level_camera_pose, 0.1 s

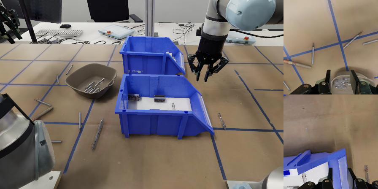R 221 363 497, 0 100 0, 99 0 -17, 27. L -508 254 626, 23 97 -2, 31 -6 95, 34. Camera 508, -1 67 74, 100 2 0
R555591374500600500599500483027 L373563406523597498531494595034

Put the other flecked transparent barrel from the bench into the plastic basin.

R572603357500600500600500490027 L373563406523597498531494595033
